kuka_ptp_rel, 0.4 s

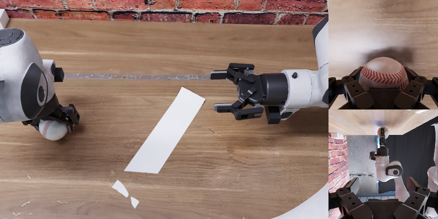R joints -4 18 -18 -142 72 80 -26, 391 -140 199, 0 100 -3, -100 0 1, 85. L joints 7 8 -4 -156 -3 164 -38, 393 268 36, -1 -3 -100, -1 -100 3, 70. Camera -72 -20 799, 57 0 -82, -1 -100 0

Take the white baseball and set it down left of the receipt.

R: PTP_REL {A1 0.12, A2 0.01, A3 -0.13, A4 0.00, A5 0.02, A6 -0.03, A7 -0.01}
L: PTP_REL {A1 -0.76, A2 0.45, A3 0.66, A4 0.37, A5 0.68, A6 -0.28, A7 -0.79}
L: GRIP(29.6)
